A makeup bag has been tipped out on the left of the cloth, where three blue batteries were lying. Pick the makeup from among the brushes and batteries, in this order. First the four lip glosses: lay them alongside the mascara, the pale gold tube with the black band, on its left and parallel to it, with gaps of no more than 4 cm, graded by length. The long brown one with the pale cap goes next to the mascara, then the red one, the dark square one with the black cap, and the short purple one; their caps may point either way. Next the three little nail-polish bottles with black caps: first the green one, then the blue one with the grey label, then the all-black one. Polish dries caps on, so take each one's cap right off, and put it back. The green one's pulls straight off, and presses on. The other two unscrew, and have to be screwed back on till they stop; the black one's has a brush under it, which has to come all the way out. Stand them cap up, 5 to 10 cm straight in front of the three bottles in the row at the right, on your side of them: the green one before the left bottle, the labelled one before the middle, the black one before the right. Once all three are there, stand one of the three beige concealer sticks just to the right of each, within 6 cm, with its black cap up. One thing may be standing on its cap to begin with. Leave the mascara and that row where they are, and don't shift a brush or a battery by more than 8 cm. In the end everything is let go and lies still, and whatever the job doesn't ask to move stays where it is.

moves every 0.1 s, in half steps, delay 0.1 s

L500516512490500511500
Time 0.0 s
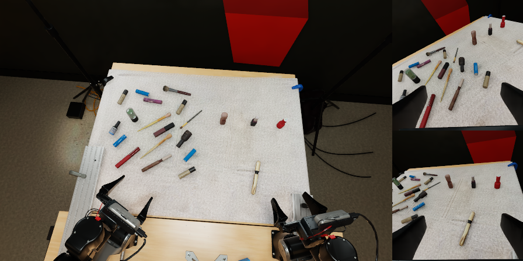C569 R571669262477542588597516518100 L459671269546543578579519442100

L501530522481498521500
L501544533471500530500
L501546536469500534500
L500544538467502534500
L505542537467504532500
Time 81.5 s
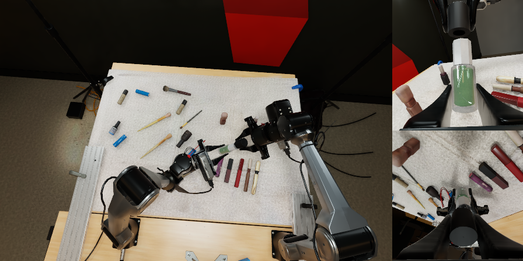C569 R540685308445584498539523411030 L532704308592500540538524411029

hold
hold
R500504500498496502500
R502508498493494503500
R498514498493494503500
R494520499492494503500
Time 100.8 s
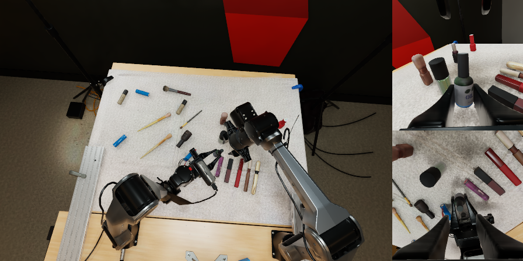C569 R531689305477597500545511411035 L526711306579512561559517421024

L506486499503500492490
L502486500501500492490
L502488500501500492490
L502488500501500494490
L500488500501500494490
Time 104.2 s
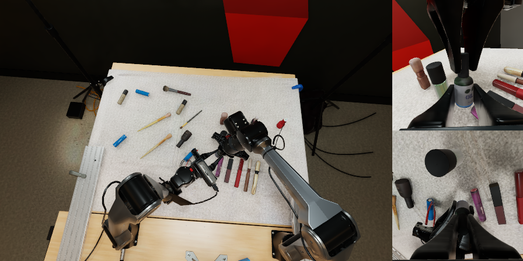C569 R527702305476597501587522456013 L527709306579509560559515420024

R500496500535366497490
R500496498535366497490
R502488498523408497490
R504482499510450497490
R507470497502484498490
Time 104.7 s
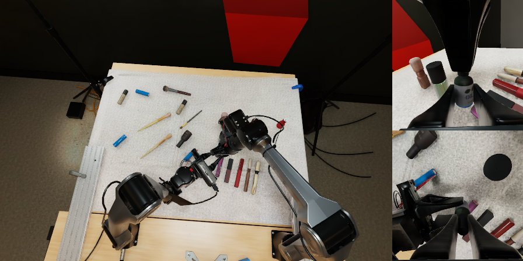C569 R527701305475597501590522538013 L527710306579509560559515420024

R510460497
R512454498
R512454498
R510458497
R508464497
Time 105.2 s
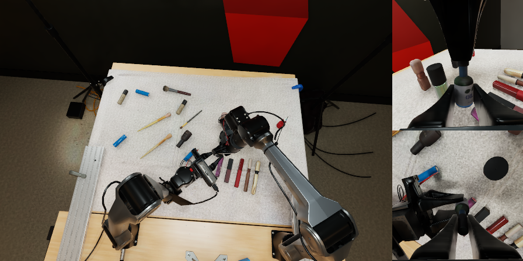C569 R528697305477597500588521541013 L527709306579508560559515420024

R507470497
R507476497
R506478499
R504478499
R504478499
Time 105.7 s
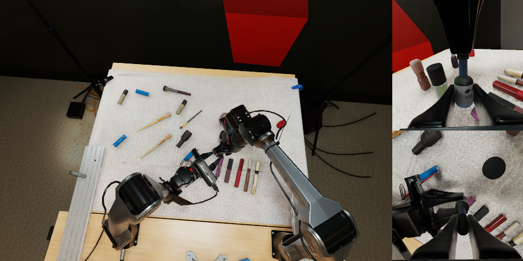C569 R528696305477597500588521542013 L527709306579508560559515420024

R504482499
R502488500
R500494502
R499496504
hold
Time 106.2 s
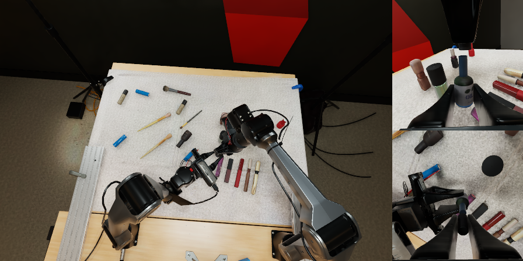C569 R529694304476597500588522542013 L527709306579508560559515420024

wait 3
R498504500498500500490
R498506500
R496512499
R496522499
R494532499
R492542499
R492538497
R492538497494500497490
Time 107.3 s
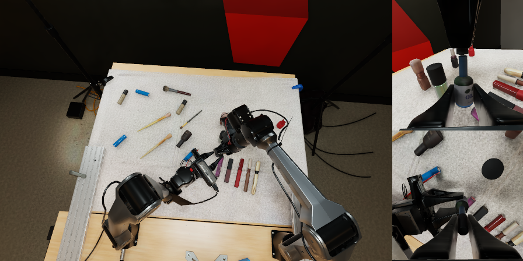C569 R528695305475597501588522542013 L527709306579508560559515420024

R492538497494500497490
R493540495494500497490
R493538495494500497490 L502496500
R493542493494500497490 L502494498
R491544493495500495490 L502492498
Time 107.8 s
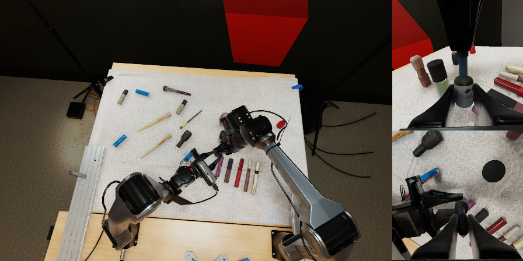C569 R528697306475597502588522543013 L526710306579510561559515421024

R493544493493500495490 L505492497
R493542493490506497490 L504488499
R493542493490512497490 L506488499
R495542491488520496490 L506488499
R495542491486524496490 L507488497
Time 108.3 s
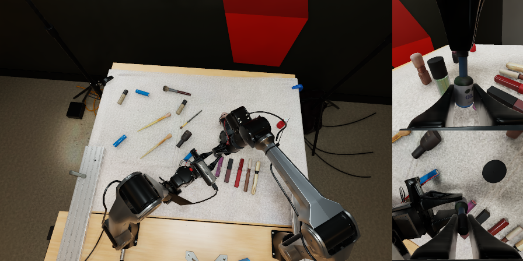C569 R528698306474597502589523539013 L526712306578512561559515421024

R495538491484534498490 L507486497
R495538491482540497490 L506486499
R495538491480550499490 L506486499
R495536491478556499490 L506486499
R495536491472578500490 L506488499
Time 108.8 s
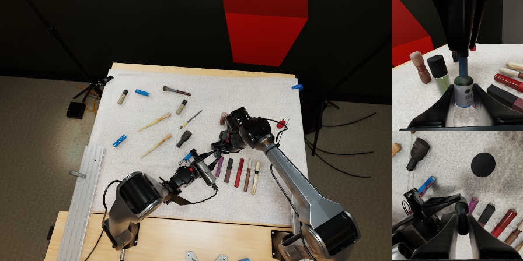C569 R527698306474597502596525513013 L526712306578512561559515421024

R495536491465598501490 L506488499
R495538491461616502490 L506488499
R495534493461626502490
R500500500500500500490 L494516499497500506490
L494518501495498505490
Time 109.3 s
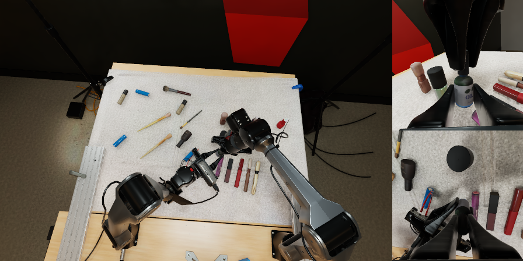C569 R528699305474597501593525472013 L527708306580507560559515421024

R500502500504484499490 L494518501495498505490
R500506500500494498490 L494522501495498505490
R500508500 L494524501493498505490
R498508500 L492524501493498505490
R498508500 L492526501493498507490
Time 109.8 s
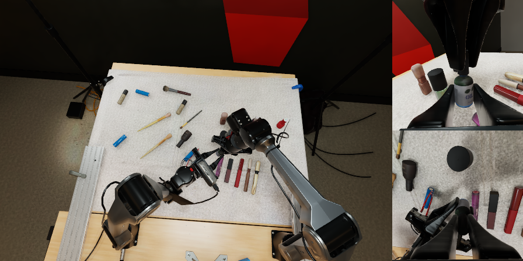C569 R528698305474597501594525475013 L528707306580506560559516421024

R500508500 L494524501493498505490
R498510500503500494490 L494522501493498505490
R498512500507502491490 L494522501495498505490
R498514500503508492490 L494520501495498505490
R498514500501514496490 L494516501495498505490
R498512500496524499490 L494512501
R498510500494534499490 L494510501
R498506500490550501490 L496506501
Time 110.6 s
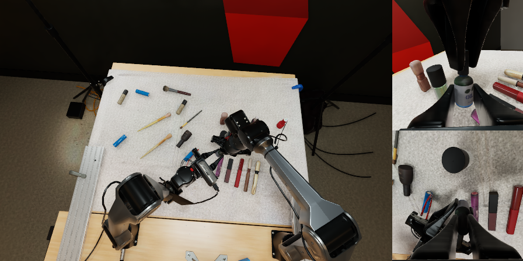C569 R528700305476597503592523468013 L527708306579508560559515420024

R498506500486562502490 L496504501
R498504500483576504490 L496504499
R498504500481586503490 L496502499
R498504500479592503490
R500502500479594503490
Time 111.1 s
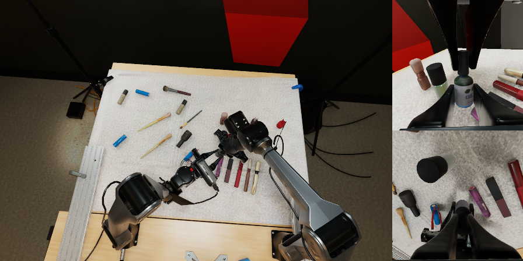C569 R527701305476597502566518427013 L527709306579509560559515421024

R500500500479594503490
R500500498479594503490
R502500498479594503490
R502500498479594503490
R502500500488564502490
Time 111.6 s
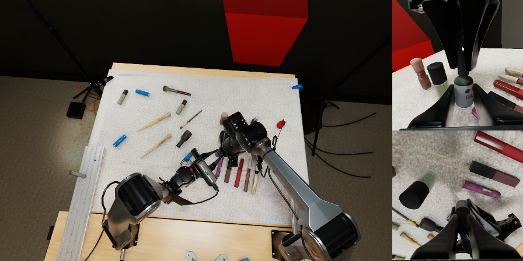C569 R527701305476597502507504400013 L527709306579509561559515421024

R502500500494534499490
R502500498500510498490
hold
hold
R502500498502502498514
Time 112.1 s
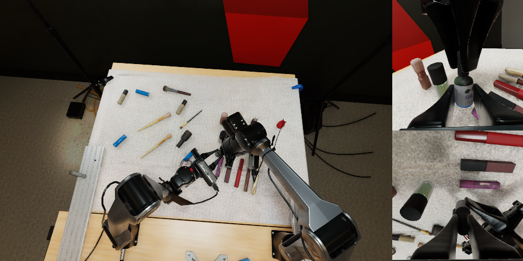C569 R527701305476597503486499401013 L527709306579509561559515421024

R502500498502502498513
R502500500500502498510
hold
R502498498
hold
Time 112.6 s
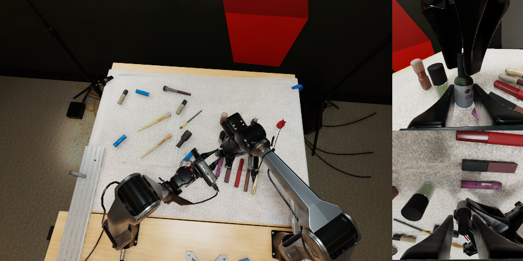C569 R527701305477597504485501401025 L527709306579509561559515421024

R500496498508458499500
R500496498516416498500
R500496498527382496500
R498496500531372496500
R500496502533372497500
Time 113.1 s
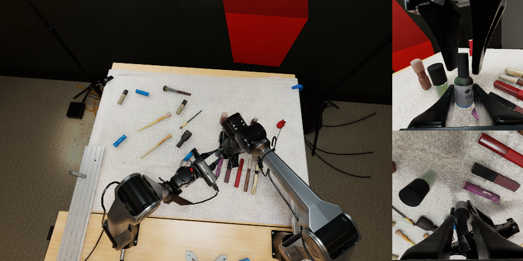C569 R527701305477597503529510405025 L527709306579509561559515421024

R500496502533372499500
R498496502533370499500
R498498502533370499500
R498498502533370499500
R497498504532370501500
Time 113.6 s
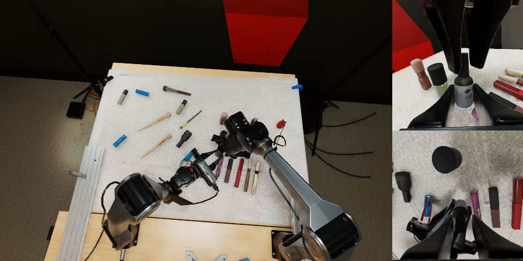C569 R528701304477597502592523467025 L527709306579509561559515421024

R495498505522410501500
R497502504510452501500
R498504502502484502500
R498504502
R498504502
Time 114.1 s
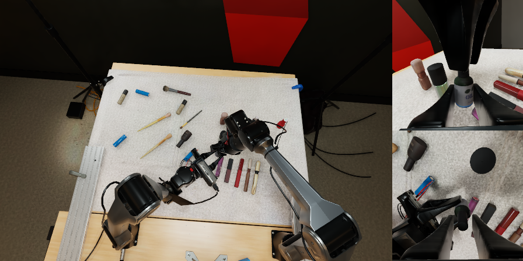C569 R527700305475597503596524515025 L527709306579509561559515421024

R498504502
R498504502
R498502502
hold
hold
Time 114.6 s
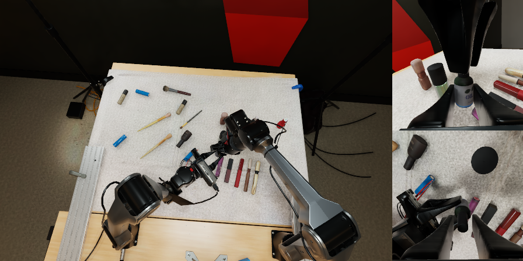C569 R527701305474597502596525516025 L527709306579509561559515421024

hold
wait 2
R500500500500500500476
R500500500500500500476
R500500500500500500488
R500500500500500500488
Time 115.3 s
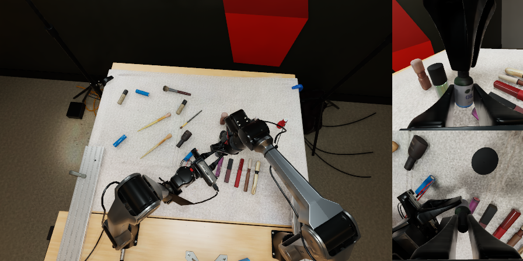C569 R527701305474597502595525516013 L527709306579509561559515421024

R500500500500500500488
R500504500498506500490
R498508502496512497490
R498508500492524499490
R498506500490536499490
R498504500486550500490
R500504500482562501490
R500504500477582503490
